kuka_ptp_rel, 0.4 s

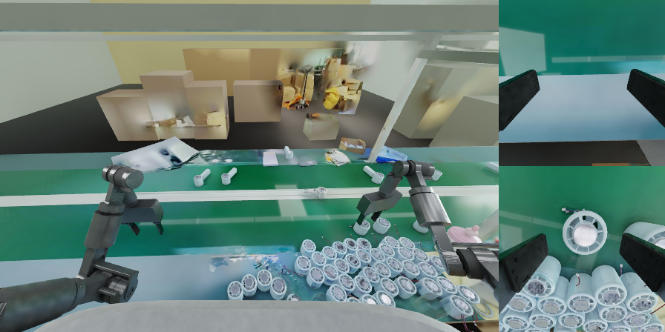R joints 152 -58 -106 -51 31 111 -24, 571 -567 91, 1 0 -100, 26 -97 1, 76. L joints -119 -88 103 -109 -12 135 -21, 477 427 138, 1 -1 -100, 3 -100 1, 94. Torso joints 257. Base. Camera 55 -1 783, 81 0 -58, 0 -100 0

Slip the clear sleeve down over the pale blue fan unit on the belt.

R: PTP_REL {A1 -7.70, A2 5.35, A3 8.37, A4 -19.18, A5 2.83, A6 12.39, A7 5.97}
R: GRIP(76.7)
SET_base({forward 0.0, left 0.0, turn_left 0.05})
